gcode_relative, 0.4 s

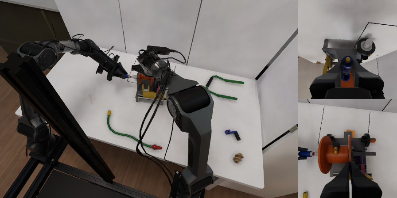R 403 -41 177, 50 7 -87, 13 -99 0, 3. L 414 108 105, 10 -70 -71, 99 16 -2, 19. Camera -159 -195 799, 55 16 -82, 29 -96 0

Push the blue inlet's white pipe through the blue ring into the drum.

T1 G91 G1 X0.7 Y-0.2 Z-4.2 A0.0 B0.0 C0.0 S0.0
T2 G91 G1 X0.0 Y0.0 Z0.0 A0.0 B0.0 C0.0 S0.0
